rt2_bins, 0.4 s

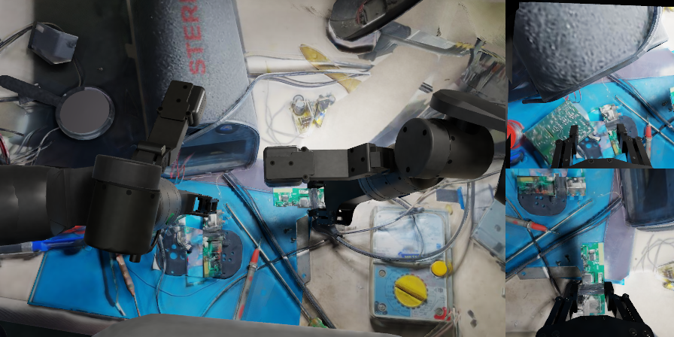R 359 -44 68, 7 40 -91, 98 12 13, 32. L 332 129 99, 35 -8 -93, -14 -99 3, 50. Camera 105 18 814, 36 4 -93, 10 -100 0

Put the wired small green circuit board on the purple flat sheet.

0 113 101 135 133 136 55 255 113 92 112 123 128 135 81
